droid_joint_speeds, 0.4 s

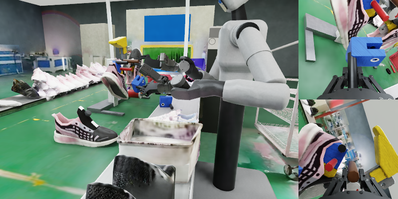R joints 21 0 -54 -100 -68 40 7, 515 113 262, 94 32 13, -2 -31 95, 21. L joints 22 43 -4 -116 -77 21 -8, 449 207 131, 81 -55 -20, -32 -71 63, 17. Camera 146 1144 328, 27 -93 -25, -96 -28 1

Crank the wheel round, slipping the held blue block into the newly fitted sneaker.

[-0.03, -0.01, 0.01, 0.02, 0.36, -0.03, -0.39, 1.00, -0.28, -0.62, 0.58, -0.25, -0.18, 0.01, 1.04, 1.00]
